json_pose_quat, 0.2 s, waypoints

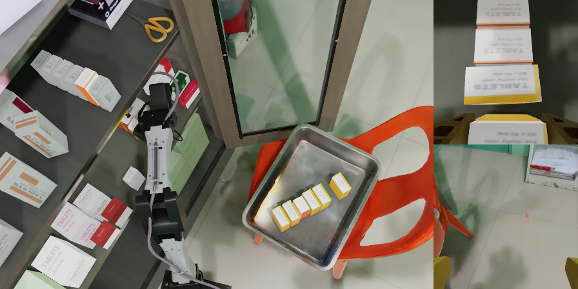R 279 -503 320, 84 1 -55, 2 -100 1, 94. L 432 472 200, 18 63 -76, 96 -27 0, 51. Camera -3 -1 1289, 35 20 -92, 23 -96 -12
{"right": {"position": [0.279, -0.503, 0.320], "rotation": [0.002, -0.879, -0.011, -0.476], "gripper": 0.094}, "left": {"position": [0.432, 0.472, 0.200], "rotation": [0.209, -0.748, -0.566, -0.276], "gripper": 0.051}}

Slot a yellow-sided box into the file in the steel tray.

{"left": {"position": [0.428, 0.479, 0.203], "rotation": [0.220, -0.746, -0.565, -0.275], "gripper": 0.038}}
